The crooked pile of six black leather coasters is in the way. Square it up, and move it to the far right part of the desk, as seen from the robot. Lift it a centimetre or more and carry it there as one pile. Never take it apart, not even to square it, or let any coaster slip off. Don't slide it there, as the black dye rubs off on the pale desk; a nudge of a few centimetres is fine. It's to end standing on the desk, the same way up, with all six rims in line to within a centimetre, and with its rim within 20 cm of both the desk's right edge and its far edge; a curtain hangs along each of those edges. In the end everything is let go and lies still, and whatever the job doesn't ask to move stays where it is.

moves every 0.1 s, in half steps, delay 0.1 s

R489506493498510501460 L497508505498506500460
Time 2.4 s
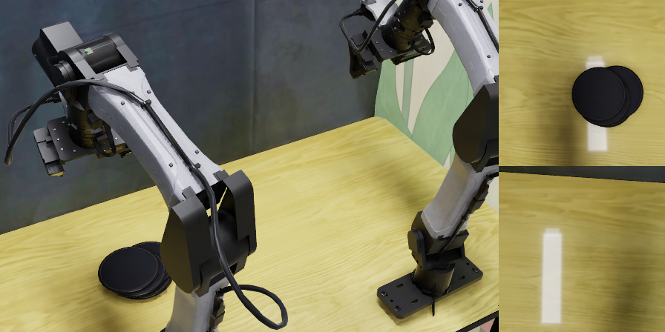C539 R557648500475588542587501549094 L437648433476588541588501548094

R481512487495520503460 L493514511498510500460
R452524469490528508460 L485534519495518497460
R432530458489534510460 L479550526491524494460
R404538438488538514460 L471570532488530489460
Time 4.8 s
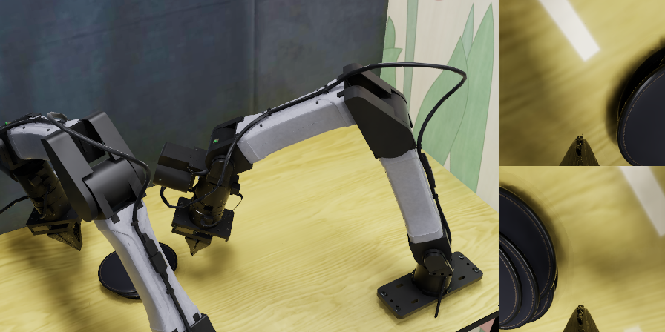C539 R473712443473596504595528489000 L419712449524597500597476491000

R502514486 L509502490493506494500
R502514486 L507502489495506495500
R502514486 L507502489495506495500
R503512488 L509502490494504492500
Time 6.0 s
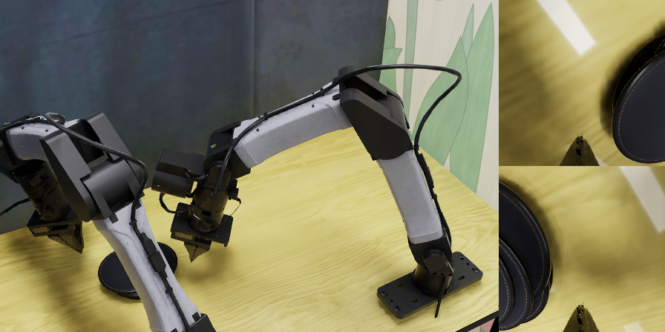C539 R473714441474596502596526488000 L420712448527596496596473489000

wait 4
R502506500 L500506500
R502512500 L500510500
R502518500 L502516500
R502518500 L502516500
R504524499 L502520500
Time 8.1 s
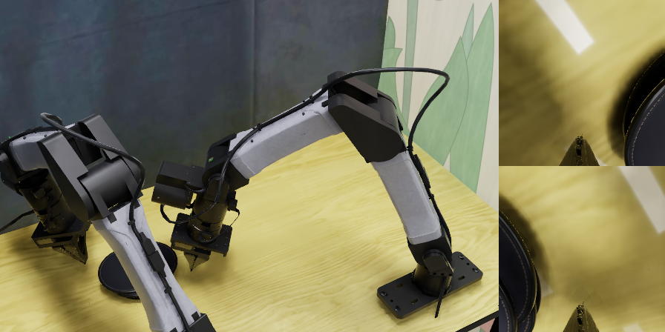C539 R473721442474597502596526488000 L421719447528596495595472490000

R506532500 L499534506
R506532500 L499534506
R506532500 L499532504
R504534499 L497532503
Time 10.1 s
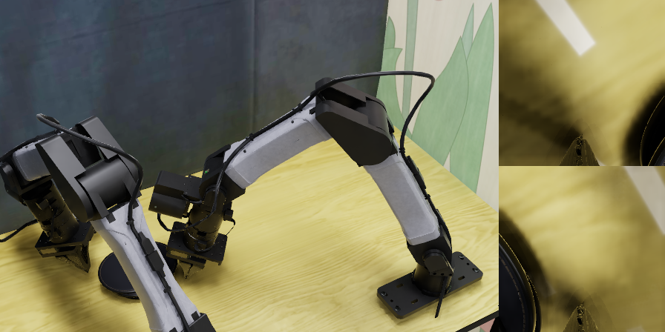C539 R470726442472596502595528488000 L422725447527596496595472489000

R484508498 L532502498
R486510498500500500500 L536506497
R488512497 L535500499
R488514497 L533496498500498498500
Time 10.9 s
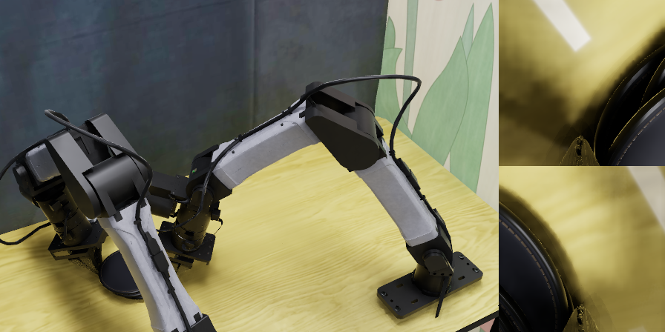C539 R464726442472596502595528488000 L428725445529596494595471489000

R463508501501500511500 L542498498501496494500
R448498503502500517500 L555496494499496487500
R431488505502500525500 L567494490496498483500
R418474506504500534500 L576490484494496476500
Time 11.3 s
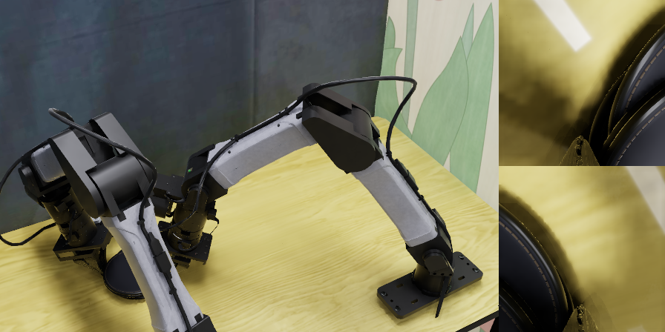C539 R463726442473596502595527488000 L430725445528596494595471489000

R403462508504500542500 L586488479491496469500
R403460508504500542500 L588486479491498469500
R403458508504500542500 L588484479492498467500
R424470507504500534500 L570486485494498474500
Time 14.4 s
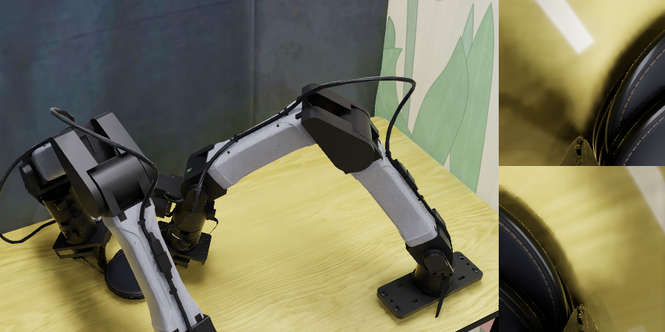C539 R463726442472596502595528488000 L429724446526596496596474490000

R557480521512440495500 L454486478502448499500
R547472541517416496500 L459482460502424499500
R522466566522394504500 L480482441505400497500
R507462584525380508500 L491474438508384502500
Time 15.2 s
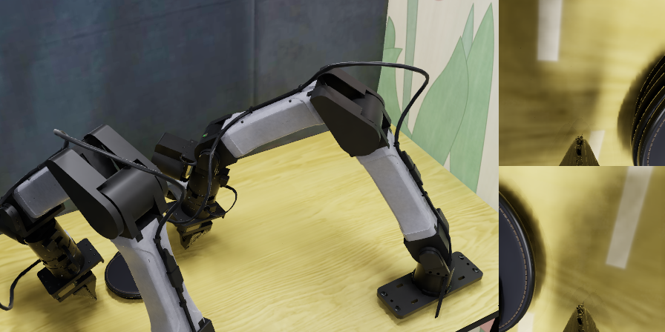C539 R466721459469595493569527567000 L429722426523597512572475565000

R446514534511386515500 L533496484512384511500
R449514520507400514500 L533498494512396511500
R458510510503424513500 L520502511512420511500
R464506503501442513500 L513506520512440511500
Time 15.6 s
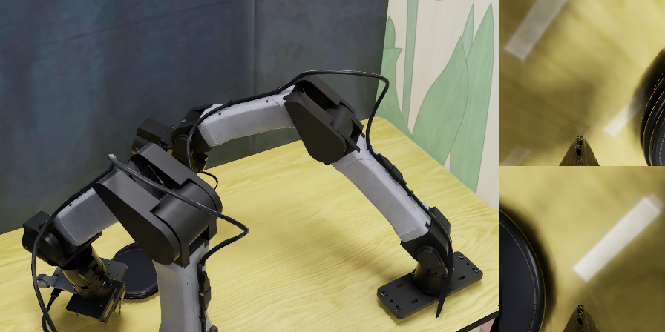C539 R454724466467593482524526593000 L440722418512597521529477593000

R479508501498462508500 L503510521510462511500
R487512501497476505500 L496512517507476512500
R500512502496486501500 L485504517507486512500
R503506503496492501500 L480498515507490514500
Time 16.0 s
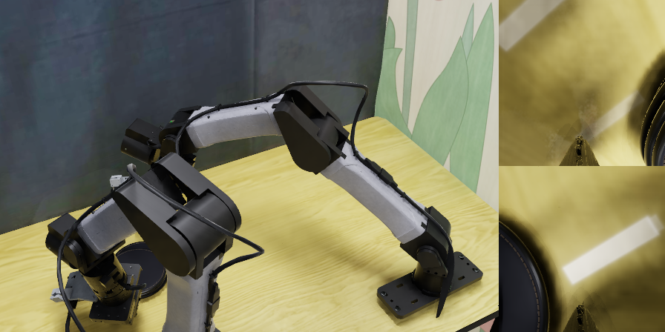C539 R449725466467592477505526596000 L446725419510597523512476596000

R503500505 L476496512507494514500
R500496506 L479496511507496514500
R500498506 L479496509507496514500
R500496508 L479496509507496512500
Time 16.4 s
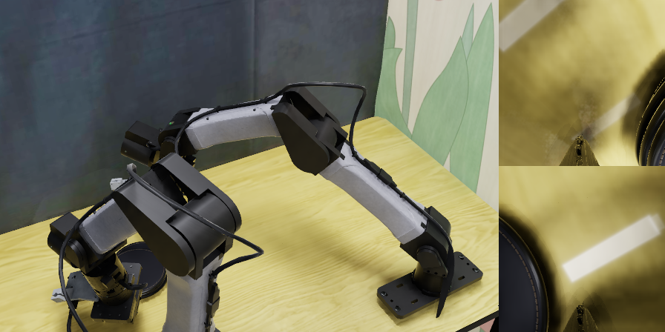C539 R449726466468592476504526596000 L446725420509597524510475596000

R500498508 L482496508505498512500
R500500508 L486496507504498509500
R501502502 L491498502
R502504499 L496500501
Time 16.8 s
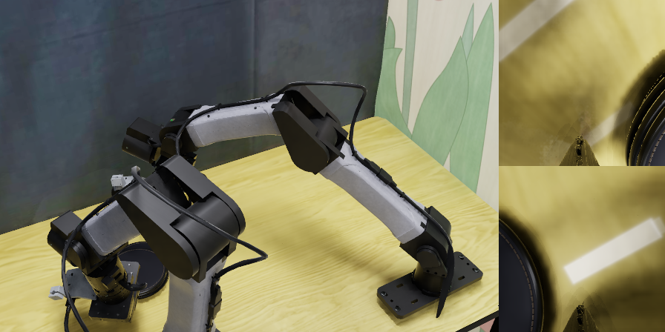C539 R449725467467591475503527596000 L444724421504596526510473596000

hold
hold
hold
R499504496 L503504503
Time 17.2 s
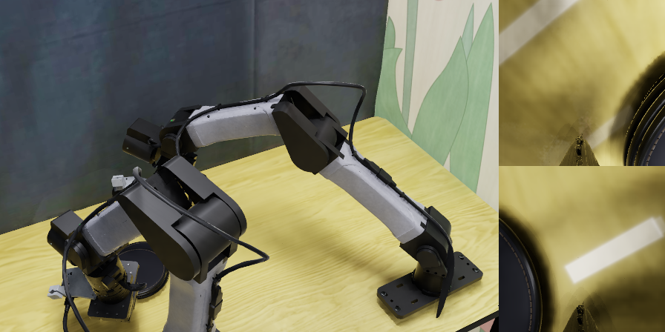C539 R449726467467591474502528596000 L443724421503596527510473596000

R500512492 L502512507
R498514485 L503514513
R502518478 L502516517
R501520473 L503516519
R498520467498500500500 L501514521500500498500
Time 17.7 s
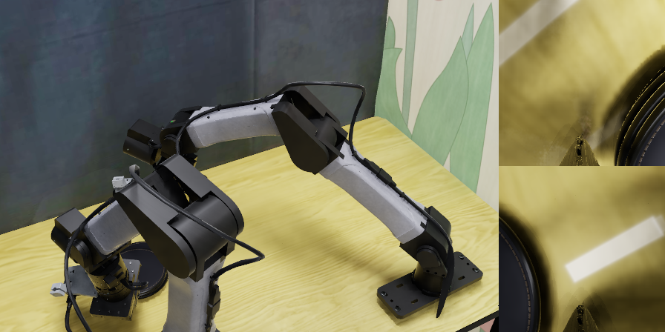C539 R450726467467591474502528596000 L443725423502596527511473596000

R498518460 L500510523
R499512454 L502508523
R503510449 L502500525
R506506446497498495500 L502502525499500496500
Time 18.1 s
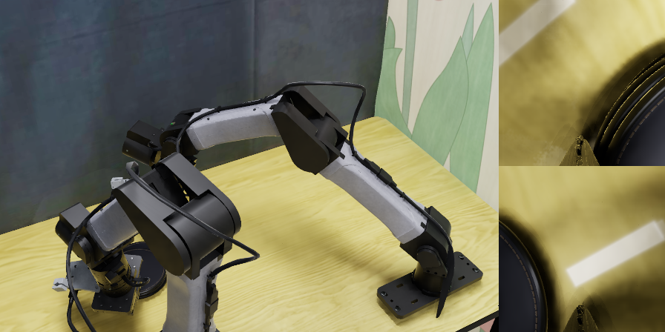C539 R448726465465590474502529596000 L443725426501596528511472595000

R509504440495498495500 L500494531503500497500
R510508437493496494500 L496490538507500498500
R511506426489494493500 L493486550513502499500
R510504414487492493500 L487484559518504501500
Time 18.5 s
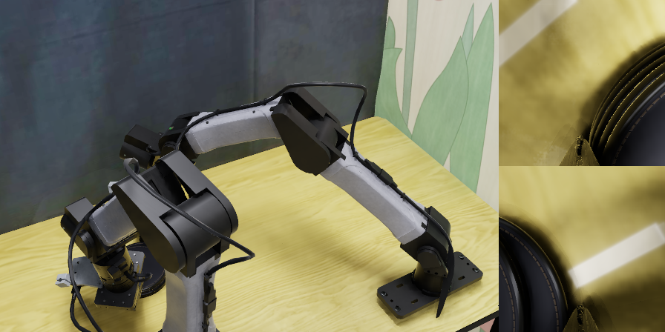C539 R447726462465590473501529596000 L444725428502596527511473596000

R512500406483490494500 L482476570524506502500
R515496401479488493500 L480468579532506504500
R515494401479488493500 L479466581532508504500
R515494401479486493500 L479464581532508504500
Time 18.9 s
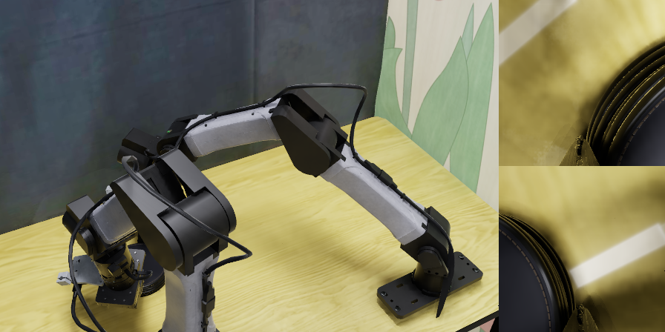C539 R447726460465590473501529596000 L444725429502596527510473596000

R514494421483490494500 L484470564524506502500
R514496438487494493500 L485476550520506501500
R515496448491496494500 L487480542516504500500
R513496448491496494500 L488480540515504500500
R515498458493496494500 L490482532513504499500
R513498464495498495500 L491486527509504498500
R514498470498500493500 L493488521507502498500
R512498476 L494490517505502497500
R513498483500502494500 L495492513502502499500
R514498487501502494500 L494494507500502498500
R512498493503504495500 L496496501499500498500
R512498493503504495500 L496496501
R512498493503504495500 L497496503
R512498493503504495500 L499494504
R512498493503504495500 L499494504
R512498493503502495500 L497494503
R500500500500500500500 L500500500500500500500
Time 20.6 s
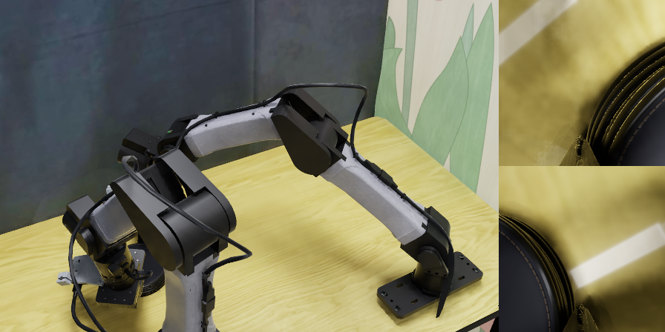C539 R447726460465590473502529596000 L444725429502596527510473596000

R500500500
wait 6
R510500511501500496500 L503500480497504495500
R521500524500498492500 L506500462494506492500
R522492537500500492500 L507492450494506492500
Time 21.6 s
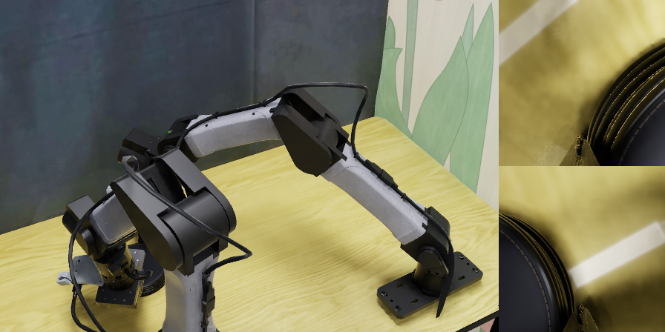C539 R447726460465590474502529596000 L444725428502596527510473596000

R522482545500500492500 L511484443494504492500
R510464548 L512466452496504493500
R498450547 L514456462498504493500
R488450532503500505500 L510454484499504496500
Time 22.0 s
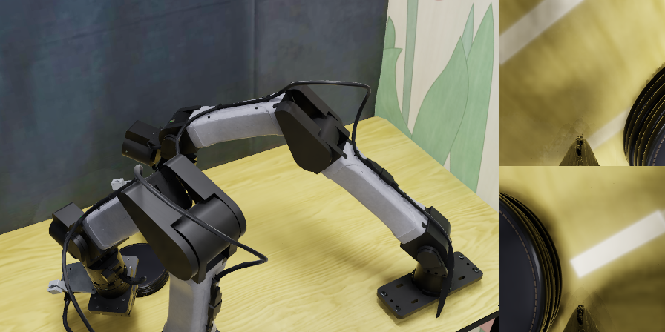C539 R451723464469591473504530595000 L443722421502597524508476597000

R485456519502500507500 L501450504504506501500
R486474515 L499462510504506501500
R488486514 L503478505502506499500
R486486515503500505500 L506488501
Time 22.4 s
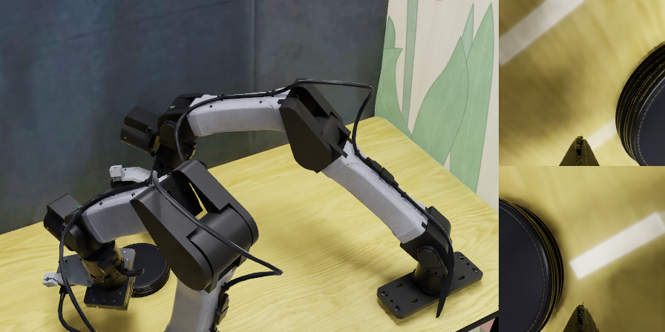C539 R451718465469591473504529596000 L442716421501597525508475597000

R483486516502500507500 L506490501
R483488516504500507500 L505490503
R485492517502500507500 L503490505
R488496515 L503492505
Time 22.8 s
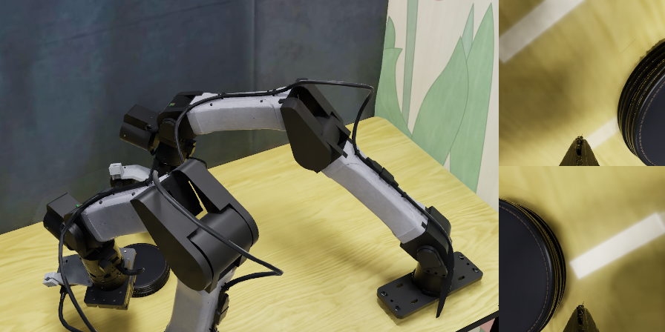C539 R450717465469591473503529596000 L443716420502597524509476597000

R490498514 L503494505
R496506509 L503496503
R501510504 L501498502
R500508500
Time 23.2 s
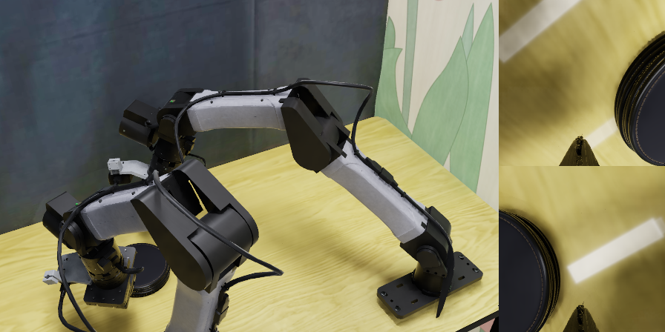C539 R449716467467591474503528596000 L443715421503597524510475596000

hold
hold
hold
R502490500489520501540 L499498504502498500540
R503480505478540505540 L498498508502498500540
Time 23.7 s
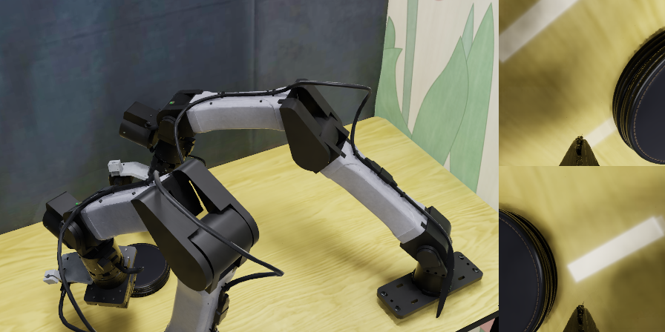C539 R449716467467591474503529596008 L443715421504597525511475596007

R521464505463568509535 L498496514504496501540
R531432508454588517511 L497496520504496501540
R529390499453604531505 L498498531506494501540
R515366491455610546500 L496500540508494502528
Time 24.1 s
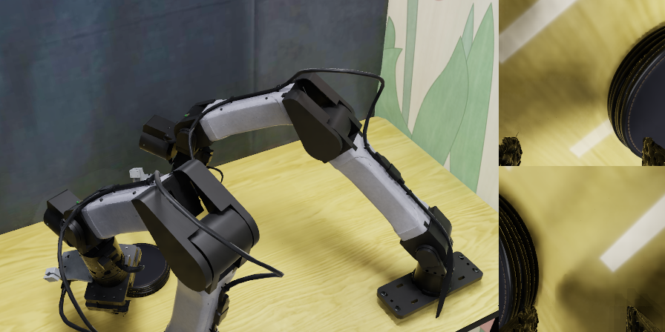C539 R460723465467589469535543583050 L443715422504597526511474596074

R508378475457608553500 L496506547508492500512
R502398468459606556500 L493510552508492500500
R491412465462604558500 L493516552506492500500
R482414458468604562500 L493520550504492499500
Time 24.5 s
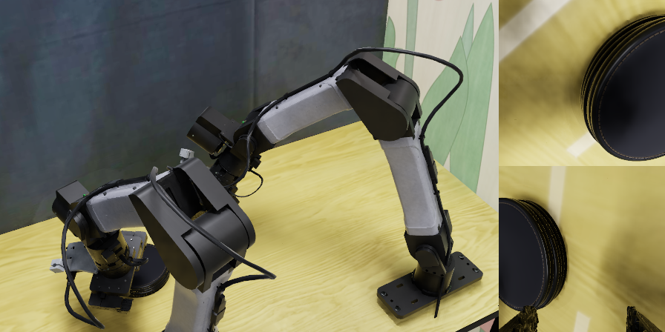C539 R470714460442578478564561546050 L445714427504596528512472595093

R474412458476608570500 L492518541504492501500
R470408465480614577500 L489516534504492501500
R465414468485614581500 L488518532503492503500
R461420474487612581500 L490524532501492502500
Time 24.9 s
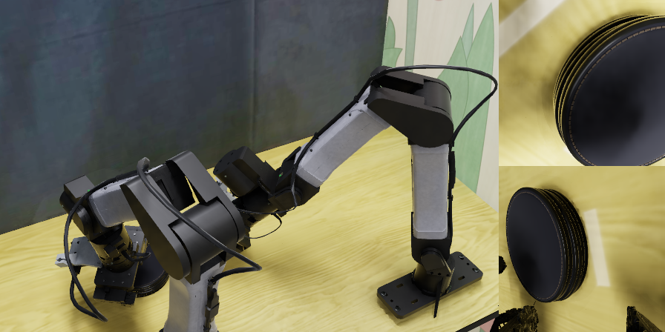C539 R472715445425566500566575510050 L445716432505596529512471595093

R459434481493600577500 L492528531500492502500
R466464489496590565500 L491528529498492501500
R475488500499574551500 L489524526497492503500
R472482503500560548500 L487520526497492503500
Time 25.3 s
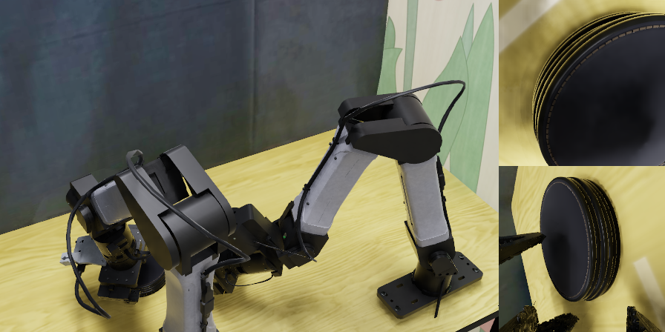C539 R466717435418549530548587489050 L446719435506596529512471595093

R472472505499544543500 L488518522497492503500
R478476505499530535500 L487516519497492503500
R488478505499520527500 L488516515497494505500
R495482503499514520500 L488514514497494505500
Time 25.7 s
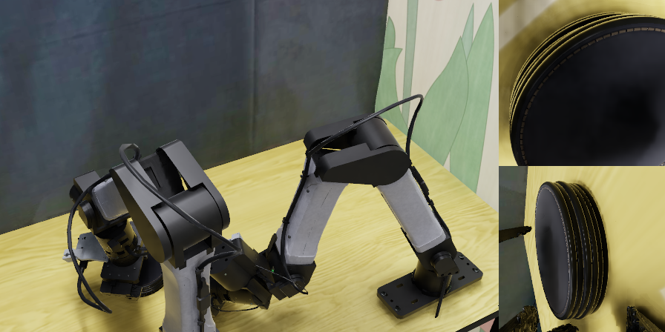C539 R462721434419540544537592484050 L447719438507596529512471595093

R500482502500512516500 L487514509497494505500
R502482500501510513500 L486514507497492505500
R502482500501508511500 L486516505497492505500
R504482499499508510500 L486516505497492505500
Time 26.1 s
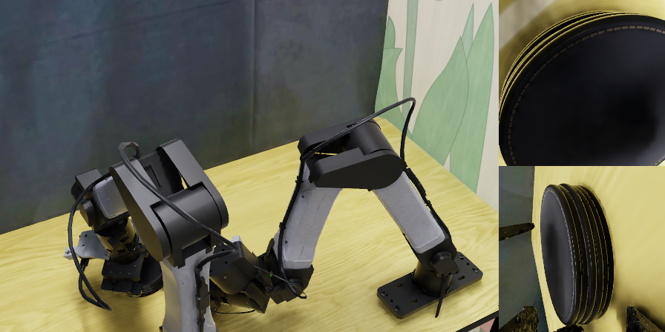C539 R461721434419537545533593484050 L447719439507595529512470595093

R504482499499508510500 L486516505497494505500
R504482499499508510500 L487514503497494505500
R504482501499508510500 L490508499497496503500
R501484502500506508500 L494502500
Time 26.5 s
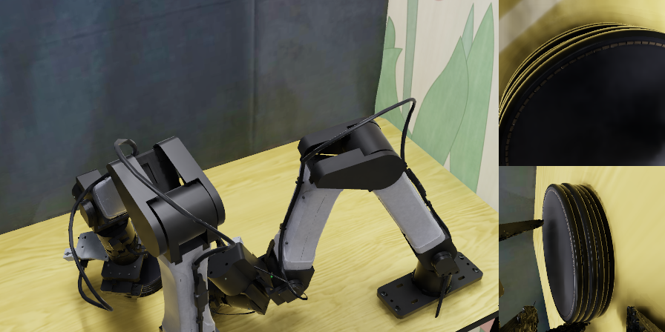C539 R462720434419536546532593483050 L446721440505596528510472595093

R501488504500504506500
R501494502
hold
hold
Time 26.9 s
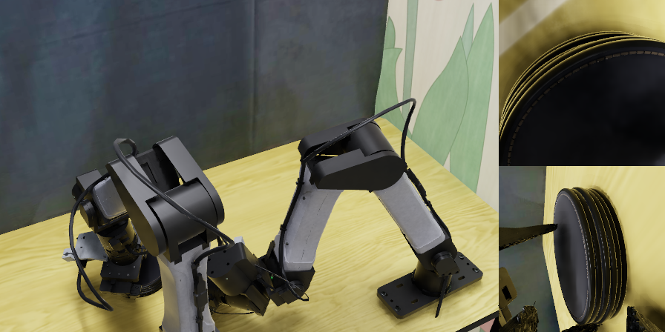C539 R461718434419533549528594483050 L445721440504596527510472596093

hold
R504504499
R504504499
R502504499
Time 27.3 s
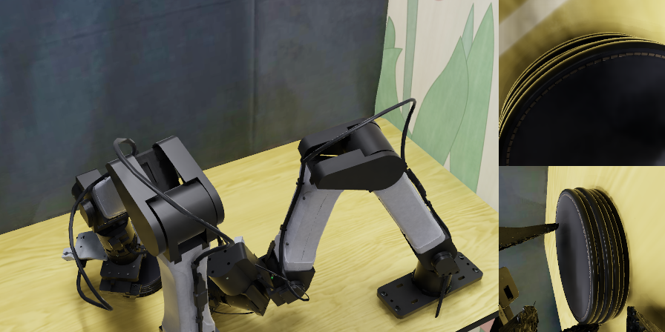C539 R461718435419533549528594482050 L445721440504596527510472596093

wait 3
L502502500
L503504503496500499500
L503506503494500500500
L501506502491500502500
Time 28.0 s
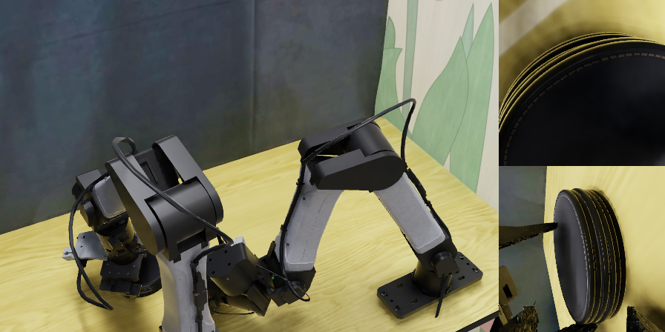C539 R462718435419533549528594483050 L445721440504596527510473596093

L503512486486498498500
L508518475484498498500
L510520469485498496500
L511524466483498496500
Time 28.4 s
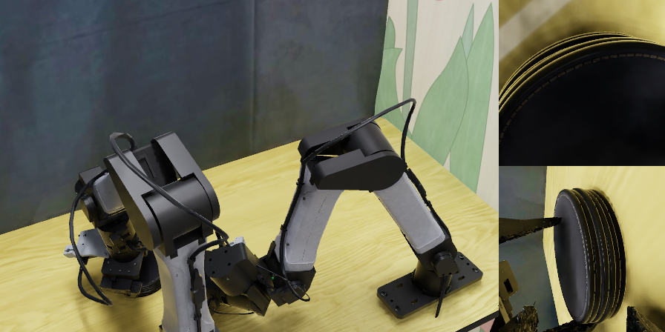C539 R462718435419533549528594483050 L445722441504597524511475596093

L514528462483498496500
L517530459479498495500
L518534453477498494500
L518534453477498494500
L521538452477498494500
L525542453475498492500
L525542453475498492500
L523542452477498492500
L523542452477498492500
L525542453477498492500
L525542453477498492500
L525542453477498492500
L523542452477498492500
L523542452477498492500
L525544451475500492492
L527544451476500490493
L526544453476500490493
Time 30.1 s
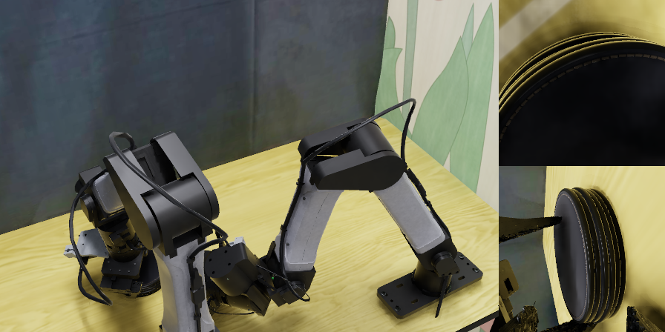C539 R462719434419533548528594483050 L445722441504597524511476596093

L526544455477500492504
L525542453471500493500
L526542449465500493500
L524536455462502494500
L522532462460502496500
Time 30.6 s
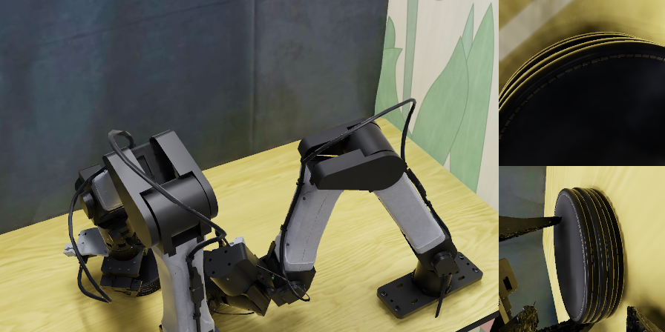C539 R462719434419533548528594483050 L445721441505598521511478597092

L520528472459500498500
L518526478459500498500
L520530480464500497500
L519532482469500498500
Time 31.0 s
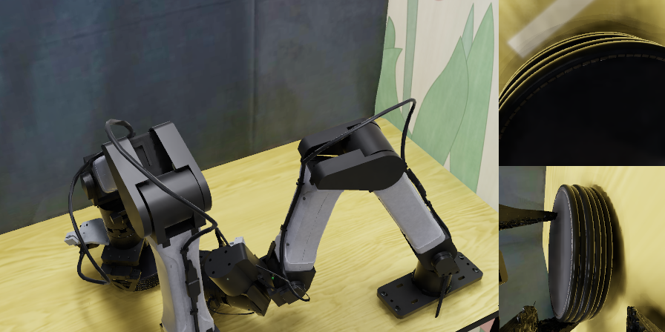C539 R462719434419533548528594483050 L445719442504600509512490599091

L517534482476500498500
L517538482480500497500
L518540480485500496500
L518540480487500495500
